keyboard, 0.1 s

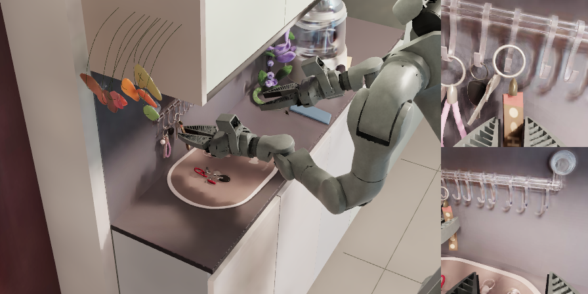R 140 1135 1742, -89 41 20, 22 0 98, 59. L -110 1198 1660, -85 17 50, 47 -17 87, 20. Camera 1327, 0 60 80, 100 0 0

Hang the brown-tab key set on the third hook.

L> f2 w1 i1 x4
